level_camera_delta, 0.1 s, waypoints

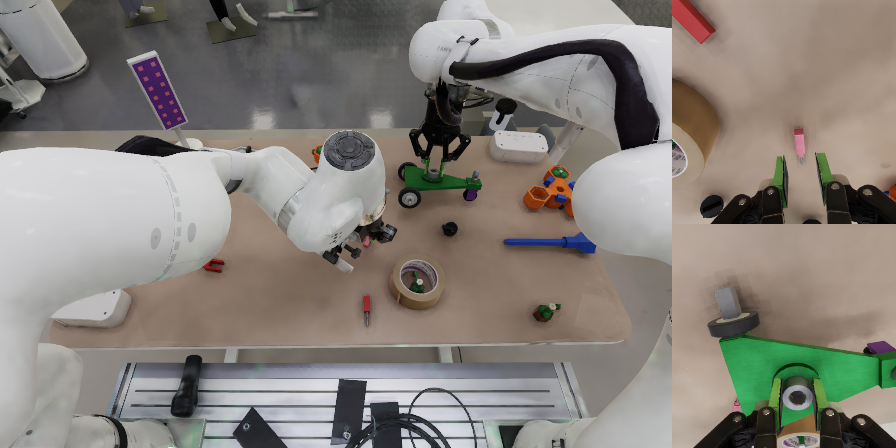R 222 630 581, -2 93 -37, 96 -9 -27, 30. L 55 662 419, 13 97 22, -86 0 51, 30. Camera 721, -2 83 56, 100 2 0

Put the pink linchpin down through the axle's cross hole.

R499500500501500500470 L500502502500500500501
